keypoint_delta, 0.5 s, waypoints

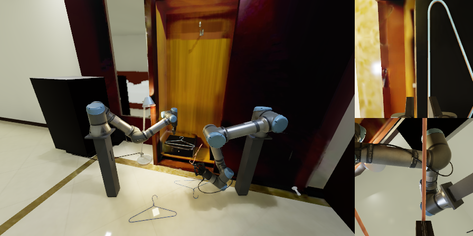R 150 779 913, -83 -43 36, -55 68 -47, 3. L -24 741 1411, 0 100 1, 25 -1 97, 18. Camera 1168, 1 35 93, 100 -2 0

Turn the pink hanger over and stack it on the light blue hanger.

R499488508510492506512483510 L500500500499500495501500504
